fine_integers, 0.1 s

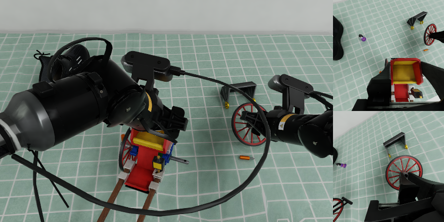R 388 -170 66, 63 18 -76, -16 -92 -35, 17. L 320 69 172, 45 -20 -87, -35 -94 4, 72. Camera 12 52 577, 63 -1 -77, -1 -100 1
38758,-17001,6553,-26732,3930,-9121,1662,31958,6901,17231,28756,-4977,7530,7194

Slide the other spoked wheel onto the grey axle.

36980,-13482,8600,-24405,3439,-9790,0,29329,7499,20265,26995,-4354,7891,3055
